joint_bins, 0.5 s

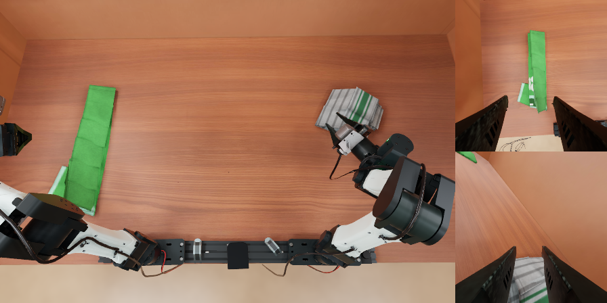R joints -30 103 26 58 -63 -57, 363 -290 121, 82 55 -15, 50 -59 63, 40. L joints 55 105 119 -90 23 57, 257 513 288, 45 -4 -89, -7 -100 1, 62. Camera 12 12 890, 32 1 -95, 0 -100 -1

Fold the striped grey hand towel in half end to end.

140 116 102 164 189 192 116 128 128 128 128 128 128 174
